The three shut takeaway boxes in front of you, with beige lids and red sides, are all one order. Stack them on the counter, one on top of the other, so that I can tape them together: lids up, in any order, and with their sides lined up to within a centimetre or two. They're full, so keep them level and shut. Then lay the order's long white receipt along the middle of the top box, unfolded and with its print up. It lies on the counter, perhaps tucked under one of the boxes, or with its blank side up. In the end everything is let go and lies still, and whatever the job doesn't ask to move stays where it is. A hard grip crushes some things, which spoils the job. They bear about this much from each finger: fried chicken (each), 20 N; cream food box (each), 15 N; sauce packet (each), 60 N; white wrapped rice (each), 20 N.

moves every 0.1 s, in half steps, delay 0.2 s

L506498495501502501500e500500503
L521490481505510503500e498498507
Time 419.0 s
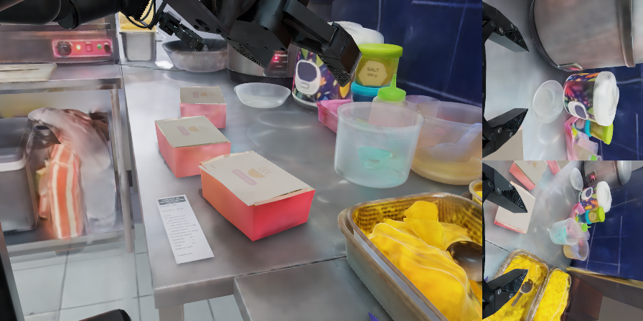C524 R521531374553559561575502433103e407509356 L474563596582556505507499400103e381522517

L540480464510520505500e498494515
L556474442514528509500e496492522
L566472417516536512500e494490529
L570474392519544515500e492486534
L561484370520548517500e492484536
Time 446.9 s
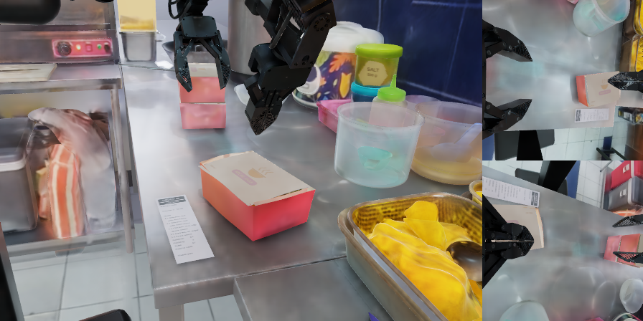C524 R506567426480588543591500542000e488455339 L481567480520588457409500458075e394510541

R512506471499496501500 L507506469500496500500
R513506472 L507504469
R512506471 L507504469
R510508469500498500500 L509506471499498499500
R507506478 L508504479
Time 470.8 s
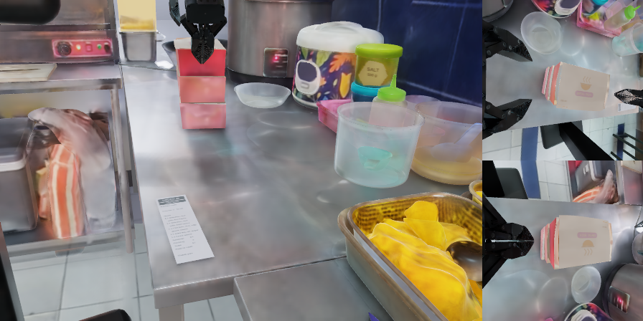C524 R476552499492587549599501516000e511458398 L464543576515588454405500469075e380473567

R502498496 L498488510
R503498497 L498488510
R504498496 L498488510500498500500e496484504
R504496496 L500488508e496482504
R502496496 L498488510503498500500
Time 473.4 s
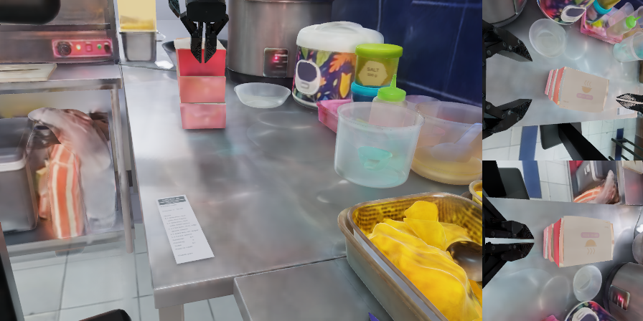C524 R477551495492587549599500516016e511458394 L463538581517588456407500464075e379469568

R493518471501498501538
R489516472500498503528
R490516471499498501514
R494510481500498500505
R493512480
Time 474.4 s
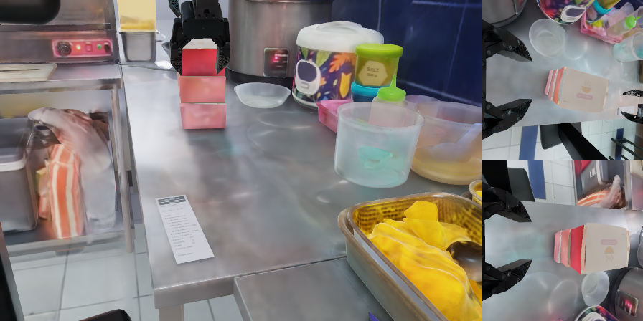C524 R476557482491586550598499519075e510460382 L463538581517588456407500464075e379469568

R490516471
R491512478
R493512480
R493512477501498501500
R492516470
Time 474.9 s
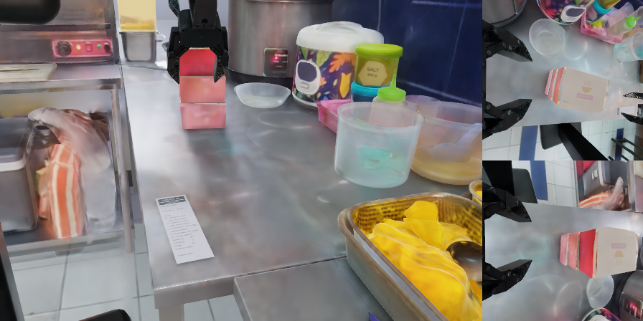C524 R475560476490585551598499520075e509461376 L463538581517588456407500464075e379469568

R492516470500498503500
R492514473
R492514473500498503500
R490516471
R493512480
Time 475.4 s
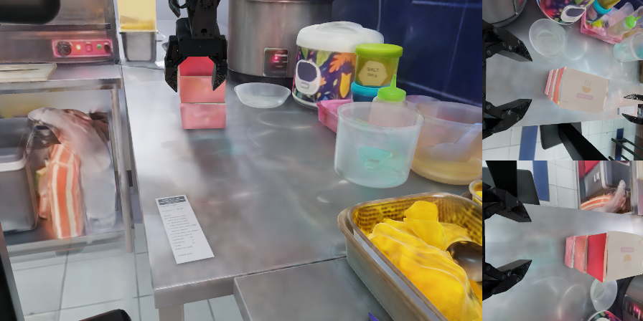C524 R474563470489585552598500522075e507462371 L463538581517588456407500464075e379469568

R493512480500498500500
R493512477
R489516470500498503500
R490514471
R493516471
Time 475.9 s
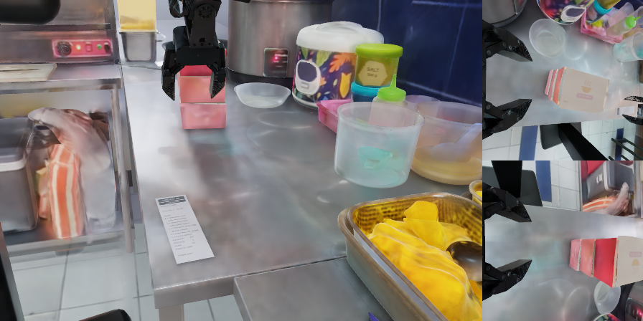C524 R473566464488585552597499524075e505463365 L463538581517588456407500464075e379469568

R492516473500498503500
R490516471
R493510480
R491510478
R493512477501498501500
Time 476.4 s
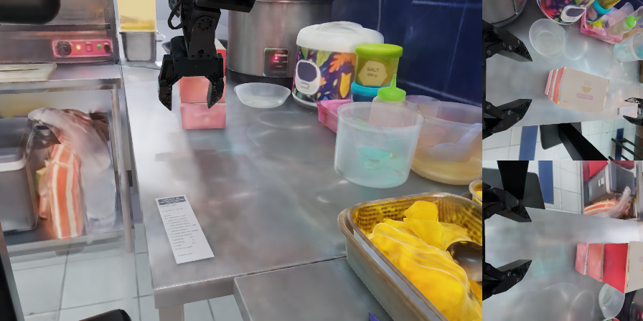C524 R472569458487584552597500525075e503463360 L463538581517588456407500464075e379469568

R492516470
R492516470501498501500
R493516471
R492516470e492498485
R493516471499498501500
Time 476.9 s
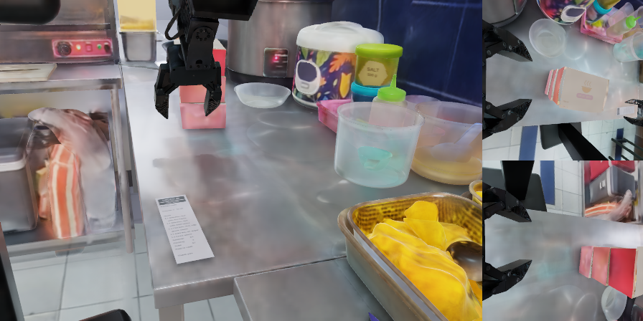C524 R471572452486584553596500527075e500463355 L463538581517588456407500464075e379469568

R498512480
R498510480
R497512476501498501500
R496516471
R496518469
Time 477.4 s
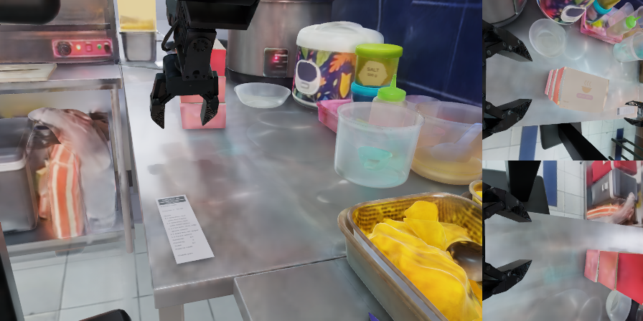C524 R470575446484583553596500529075e497463351 L463538581517588456407500464075e379469568

R493516471500498500500
R492516470
R492516470
R494512478
R494512478500498503500
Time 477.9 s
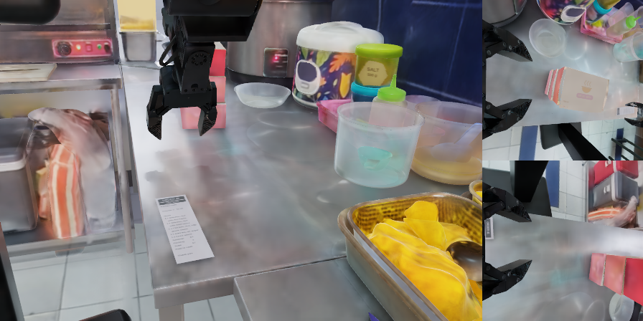C524 R469578439484583553595499530075e494463346 L463538581517588456407500464075e379469568

R494514476
R496518469
R495516470499498501500
R493516468
R495516470501498501500
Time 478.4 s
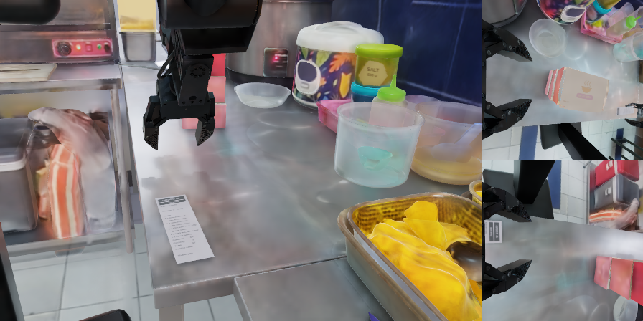C524 R469581434483583553595500531075e492463343 L463538581517588456407500464075e379469568

R493516471
R494514476
R493510480
R495510480
R495512480
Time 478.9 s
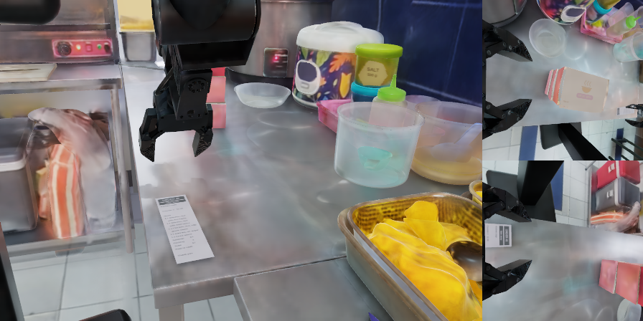C524 R468584429482582554595500532075e489463340 L463538581517588456407500464075e379469568

R494510481500498500500
R495508483
R495510483
R495508486
R495508486
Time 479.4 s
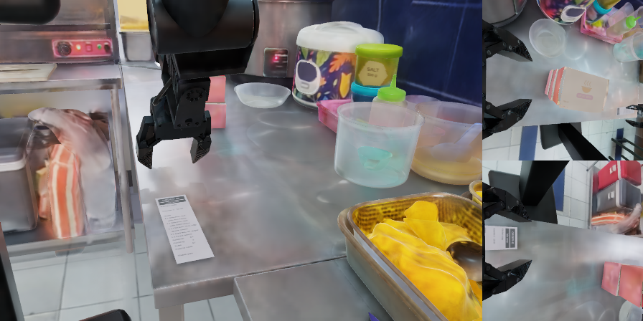C524 R467586425482582554594499533075e487463339 L463538581517588456407500464075e379469568

R496506487
R495506488500498503500
R496506490
R498508489
R495506488
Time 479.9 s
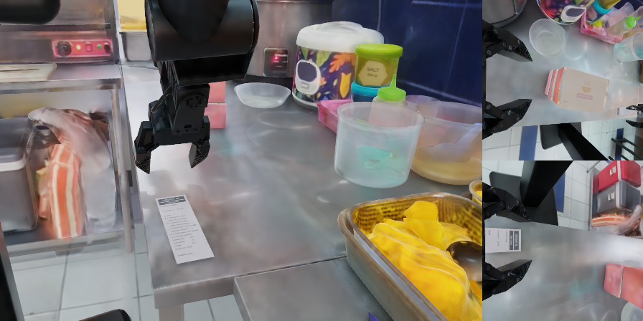C524 R467587422481582554594500534075e486463338 L463538581517588456407500464075e379469568

R495506488
R496506490
R496506490
R496506490
R495506488
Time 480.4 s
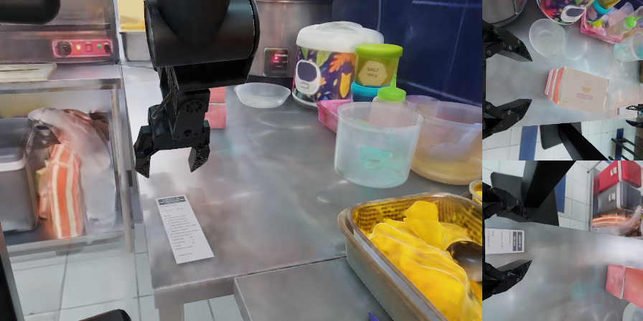C524 R467588420480582554594500534075e486463338 L463538581517588456407500464075e379469568

R495506488
R496504493
R496502496
R497502497
R497502497
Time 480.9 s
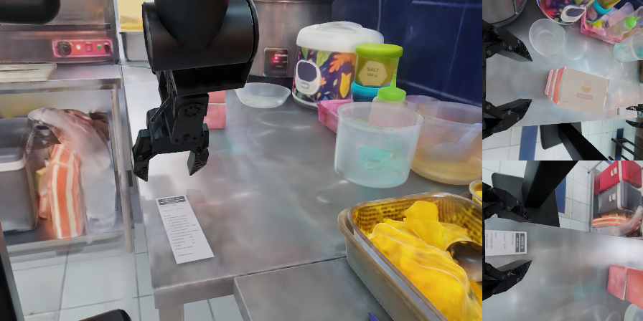C524 R466589419480582554594500534075e486463338 L463538581517588456407500464075e379469568

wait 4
R500504500
R501506501
R504508502
R504508502
R504508502
R503506503
R503506503
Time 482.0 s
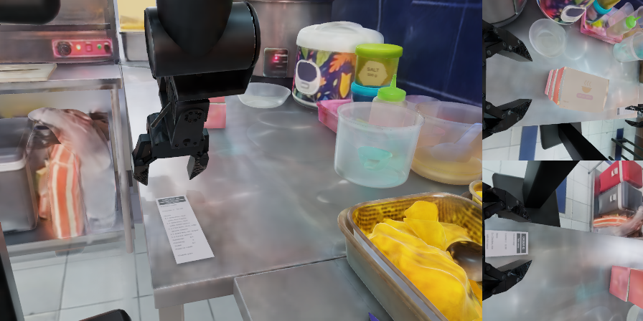C524 R466590418480582554594501534075e487464339 L463538581517588456407500464075e379469568

R503508503
R503508503
R503506503
R503506503
R504508502
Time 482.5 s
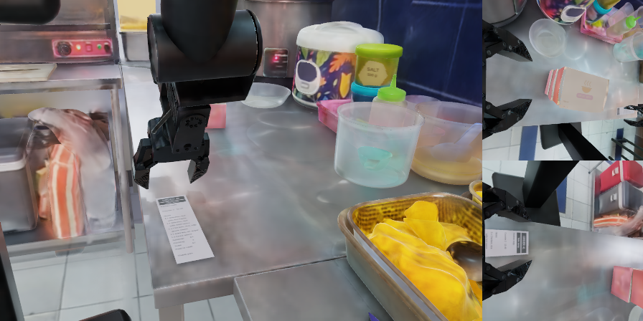C524 R467592419480582554594501534075e488466340 L463538581517588456407500464075e379469568

R503508500
R501508501
R503508503
R503506503
R503508503
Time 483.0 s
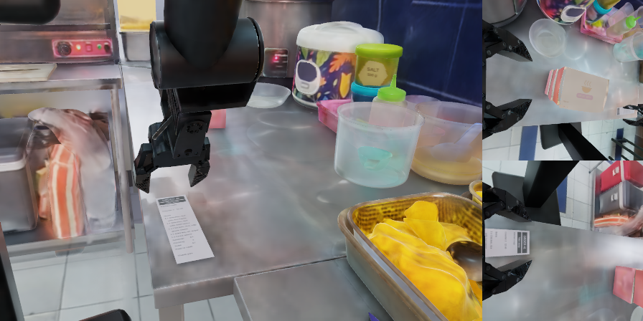C524 R467594418480582554594501534075e489467342 L463538581517588456407500464075e379469568

R503508503
R501508501
R501506501
R501506501
R503508503
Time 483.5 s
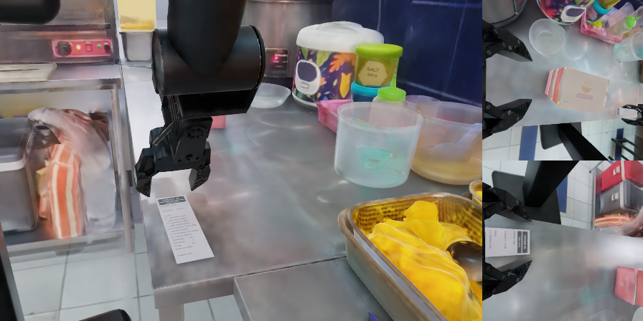C524 R467596418480582554594501534075e490468343 L463538581517588456407500464075e379469568

R503508503
R501508504
R503506503
R501506501
R501508501
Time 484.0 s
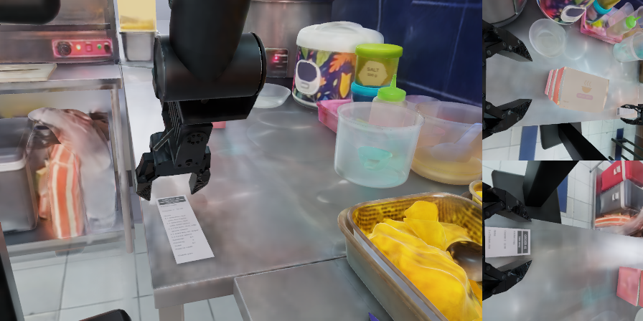C524 R467598419480582554594501534075e491469345 L463538581517588456407500464075e379469568

R500508503
R503508503
R503508503
R503508503
R500508503
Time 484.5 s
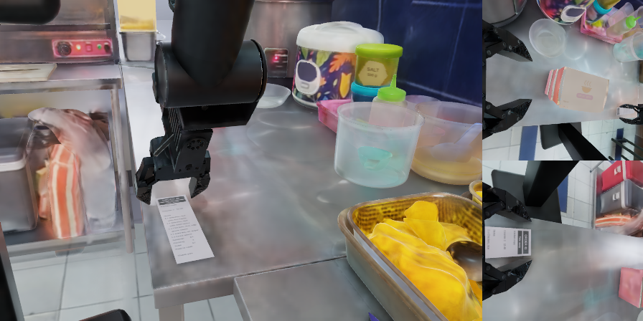C524 R467600419480582554594501534075e492471346 L463538581517588456407500464075e379469568

R501508501
R500500500
R500500500
hold
R501498499
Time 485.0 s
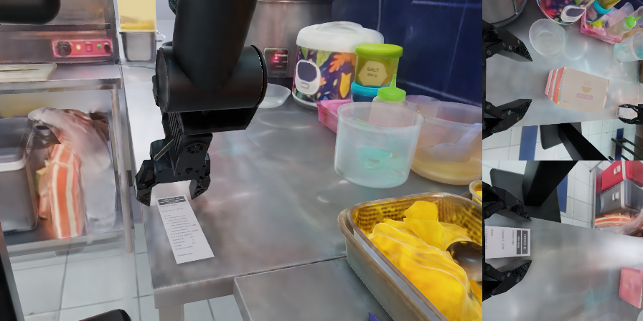C524 R467601419480582554594501534076e492472347 L463538581517588456407500464075e379469568

R501496499
hold
hold
hold
hold
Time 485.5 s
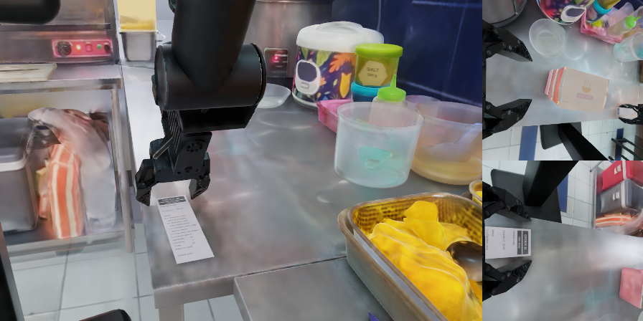C524 R467601419480582554594501534076e492471347 L463538581517588456407500464075e379469568

R501500501500500500473
R501500501500500500473
R501500501500500500479
R500500497500500500491
R497500494500500500495
R497502494500500500495
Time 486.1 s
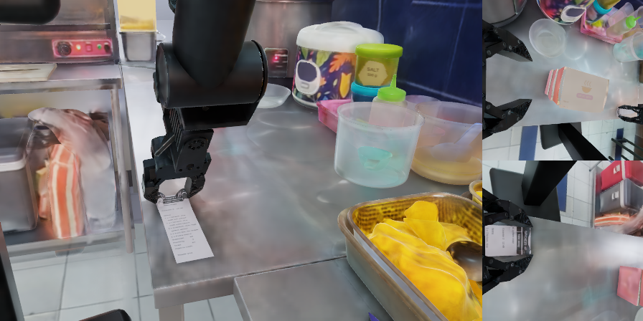C524 R467600420480581555594500534055e492471346 L463538581517588456407500464075e379469568

R499502499500500500495
R500502497499500501505
hold
hold
hold
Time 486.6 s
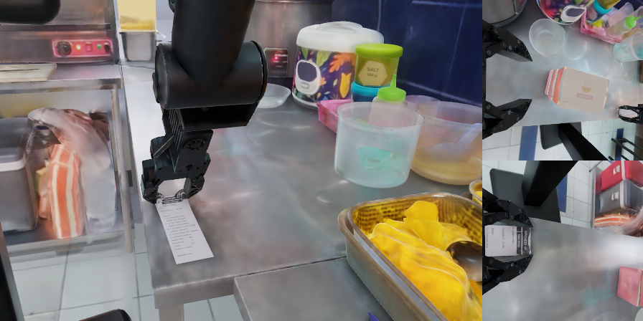C524 R467600419480581554594501534055e491470346 L463538581517588456407500464075e379469568

R502468496500500500500
R502434496503500500500
R507412496513502502500
R516410491517502504500
R521414479520504504500
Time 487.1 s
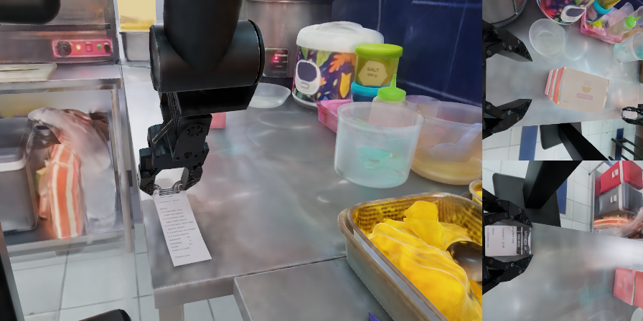C524 R466592417478581555594501535055e487466340 L463538581517588456407500464075e379469568

R522412480524504506500
R521416473525504507500
R527416470524504506500
R526418469522502504500
R526416472525502504500
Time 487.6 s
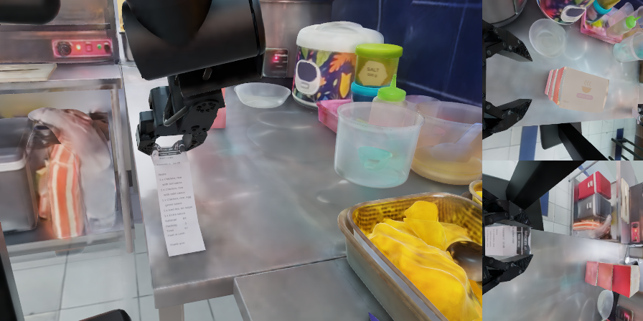C524 R468570411473567569594502535055e467457325 L463538581517588456407500464075e379469568

R519452483514502501500
R510488493
R501496501
R500496503
hold
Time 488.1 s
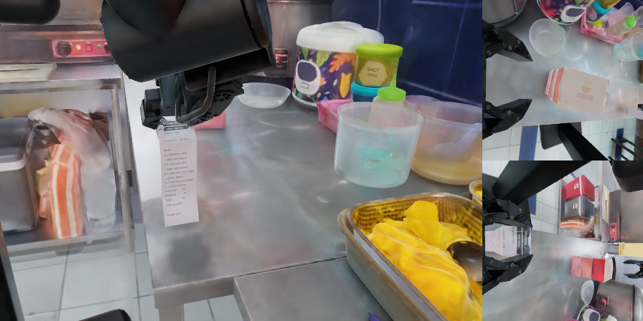C524 R472558406472557577594500534055e458455321 L463538581517588456407500464075e379469568

hold
R501494513
R500490524501502501500
R503488530
R503488530503502500500
R503486530
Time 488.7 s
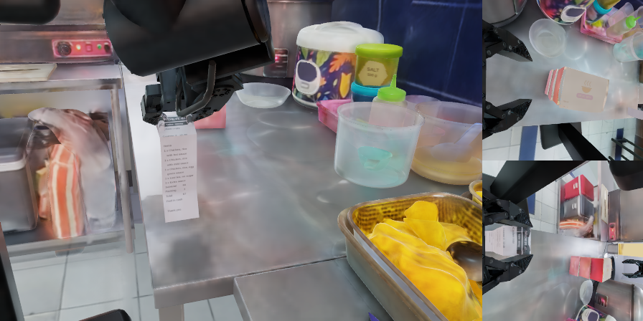C524 R472556410472557578594501533055e458455321 L463538581517588456407500464075e379469568

R501486531503500500500
R503486530
R501490526503500500500
R503488527
R501488528503502500500
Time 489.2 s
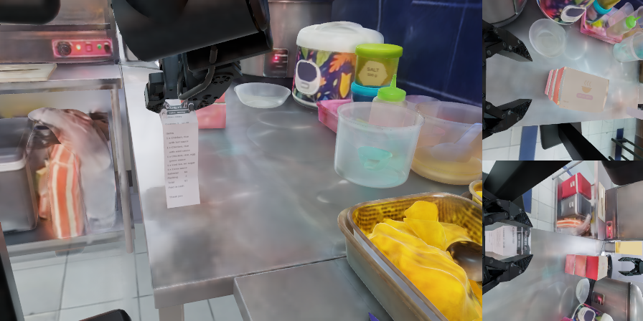C524 R472554416473555579595500533055e459455321 L463538581517588456407500464075e379469568

R502486533
R501488531503500500500
R503486530504500502500
R503488530
R503488530503502500500
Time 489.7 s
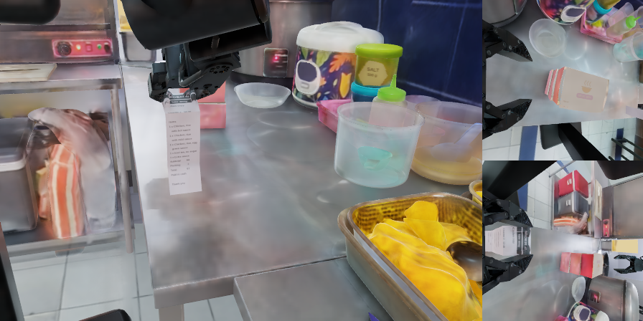C524 R472551423473554580595500531055e461456322 L463538581517588456407500464075e379469568

R501488528
R501488526
R501486528
R503486530503502500500
R501486531
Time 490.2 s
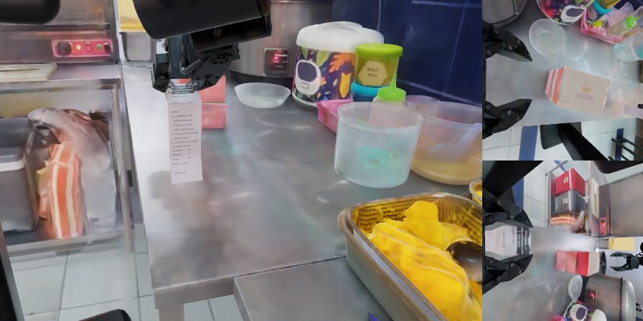C524 R472549429474553581595500530055e463456323 L463538581517588456407500464075e379469568

R500488530503500500500
R500486530
R501488528503500500500
R503488527
R501490526503500500500
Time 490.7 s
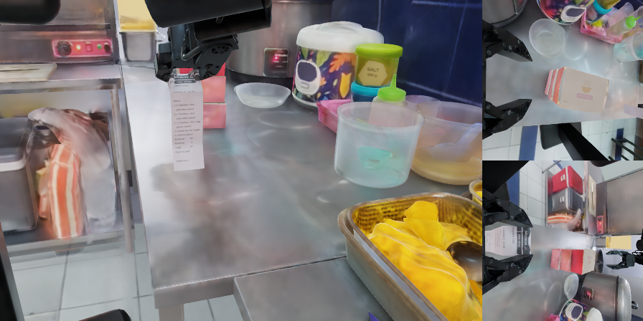C524 R473546436475551582596500529055e467457324 L463538581517588456407500464075e379469568

R501488528
R500488530503502500500
R501486531
R500488530
R500486530503500500500
